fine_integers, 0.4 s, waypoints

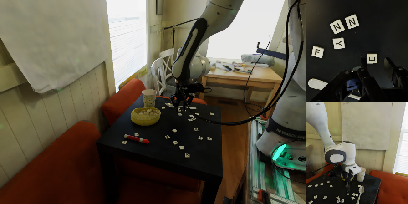R 447 -134 37, -1 1 -100, 77 63 0, 34. Camera 206 666 520, 41 -78 -47, -88 -47 1
44688,-13390,3711,-13406,-28316,-67,3424

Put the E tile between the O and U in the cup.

44559,-13531,1397,-13685,-28212,-18,3400
